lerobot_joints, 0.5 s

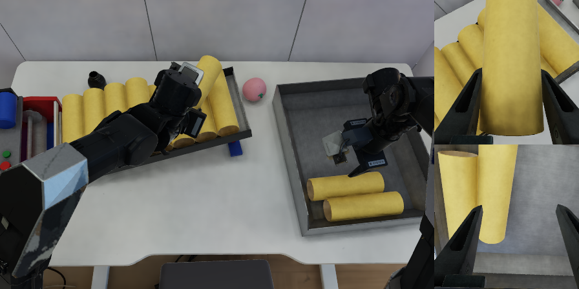R joints 1 118 -89 61 11 -103, 331 -297 149, 3 19 -98, 97 23 7, 71. L joints -39 119 -89 13 16 -3, 422 50 225, 73 -21 -65, -42 -89 -18, 54. Camera -7 3 863, 47 -2 -88, -2 -100 1
{"right_j1.pos": 0.7, "right_j2.pos": 118.4, "right_j3.pos": -88.6, "right_j4.pos": 60.6, "right_j5.pos": 10.9, "right_j6.pos": -102.5, "right_grip.pos": 73, "left_j1.pos": -38.7, "left_j2.pos": 118.5, "left_j3.pos": -89.1, "left_j4.pos": 13.5, "left_j5.pos": 16.1, "left_j6.pos": -2.7, "left_grip.pos": 56}

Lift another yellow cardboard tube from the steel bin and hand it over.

{"right_j1.pos": -0.5, "right_j2.pos": 127.5, "right_j3.pos": -98.2, "right_j4.pos": 71.7, "right_j5.pos": 5.6, "right_j6.pos": -99.0, "right_grip.pos": 72, "left_j1.pos": -41.1, "left_j2.pos": 124.0, "left_j3.pos": -100.6, "left_j4.pos": 27.5, "left_j5.pos": 34.2, "left_j6.pos": -19.1, "left_grip.pos": 43}
